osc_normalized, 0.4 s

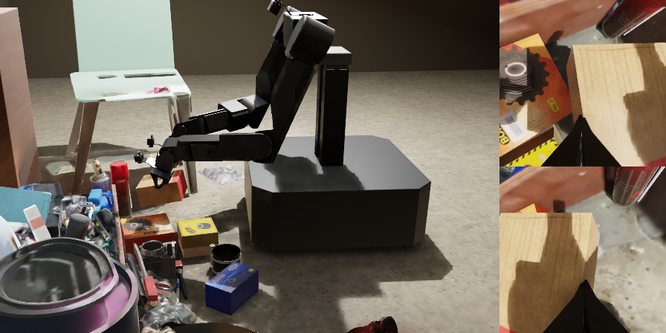R 611 -3 199, 40 24 -89, -3 -96 -27, 0. L 623 126 201, 31 -33 -89, -22 -94 27, 0. Base. Camera 411 1934 926, -6 -94 -34, -100 6 0

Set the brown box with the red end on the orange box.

[0.000, 0.000, 0.000, 0.000, 0.000, 0.000, 1.00, 0.000, 0.000, 0.000, 0.000, 0.000, 0.000, 1.00, 0.047, 0.094, 0.062]
